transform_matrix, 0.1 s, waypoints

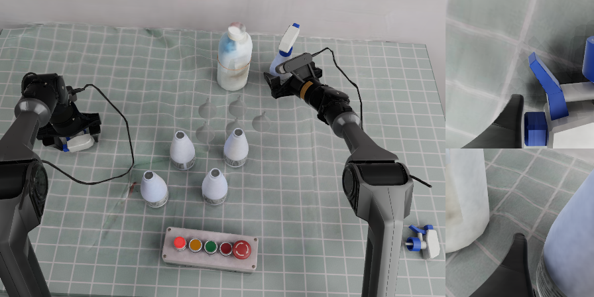R 632 -157 45, 78 46 -43, 51 -86 -1, 77. L 421 333 24, -1 0 -100, 32 -95 -1, 74. Camera -2 3 861, 44 -2 -90, 2 -100 3
right matrix: 0.372 0.506 0.779 0.632 0.209 -0.863 0.460 -0.157 0.905 -0.009 -0.426 0.045; gripper: 0.077
left matrix: 0.948 0.319 -0.010 0.421 0.319 -0.948 0.004 0.333 -0.009 -0.007 -1.000 0.024; gripper: 0.074

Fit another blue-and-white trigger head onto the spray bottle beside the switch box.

right matrix: 0.374 0.508 0.776 0.615 0.214 -0.862 0.460 -0.165 0.902 -0.006 -0.431 0.053
left matrix: 0.927 0.365 0.093 0.431 0.372 -0.924 -0.087 0.303 0.054 0.115 -0.992 0.077; gripper: 0.063
